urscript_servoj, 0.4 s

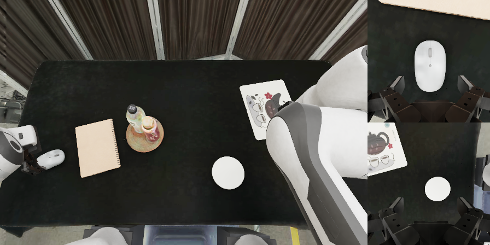R joints -1 -40 -1 -154 1 112 44, 326 -256 303, -2 3 -100, -100 3 2, 85. L joints 19 6 23 -154 -6 160 65, 294 534 62, 0 0 -100, -88 -47 0, 85. Camera 147 -12 854, 37 2 -93, 5 -100 0
servoj([-0.0183, -0.7064, -0.0172, -2.6838, 0.0161, 1.9562, 0.7755]) # right
rq_move(0) # right
servoj([0.3370, 0.1005, 0.4048, -2.6964, -0.1134, 2.7847, 1.1393]) # left
rq_move(0) # left

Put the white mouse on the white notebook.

servoj([0.3455, 0.1670, 0.3557, -2.6909, -0.1999, 2.8415, 1.1799]) # left
